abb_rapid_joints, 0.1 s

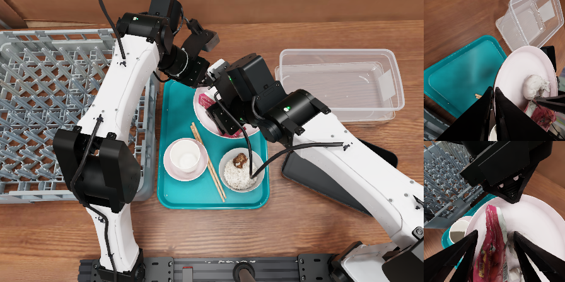R joints 36 96 80 -37 -7 -4, 356 32 199, 45 46 -77, 68 -73 -4, 52. L joints -14 124 118 -70 30 18, 439 60 174, 8 -54 -84, -60 -70 39, 5. Camera 65 39 788, 33 2 -94, -2 -100 -2
T_ROB_R: MoveAbsJ [35.7,95.6,79.6,-36.7,-7.4,-3.6], vmax, fine, tool0;
T_ROB_R: g_MoveTo 51.8;
T_ROB_L: MoveAbsJ [-13.9,123.9,118.3,-70.3,30.3,17.9], vmax, fine, tool0;
T_ROB_L: g_MoveTo 5.3;

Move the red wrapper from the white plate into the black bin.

T_ROB_R: MoveAbsJ [35.6,96.2,76.5,-34.5,-7.7,-2.8], vmax, fine, tool0;
T_ROB_R: g_MoveTo 51.5;
T_ROB_L: g_MoveTo 0.0;
